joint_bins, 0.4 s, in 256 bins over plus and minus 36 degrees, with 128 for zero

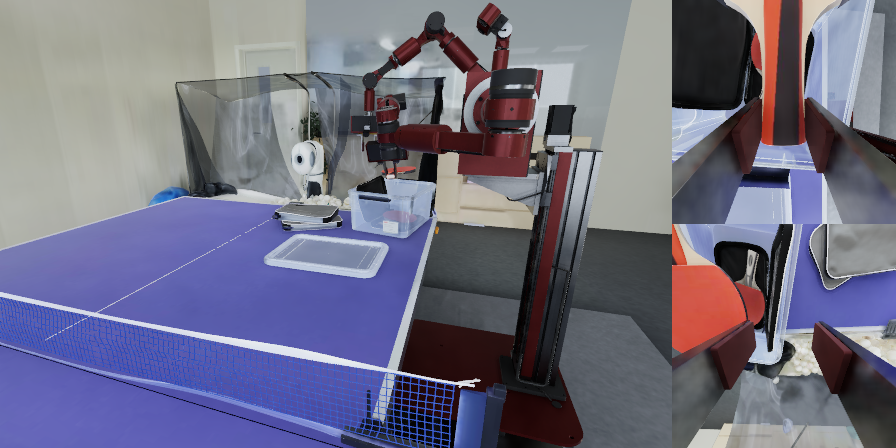R joints 44 93 -79 -82 -8 -53 109, 484 -406 334, -1 -1 -100, 100 -7 0, 48. L joints 0 131 -11 -40 -92 79 10, 346 -244 247, -12 -33 -94, -99 4 12, 30. Camera 89 1238 482, 31 -91 -29, -95 -32 0

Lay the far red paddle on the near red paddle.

128 128 128 128 128 128 128 127 128 129 129 127 128 127 128 0
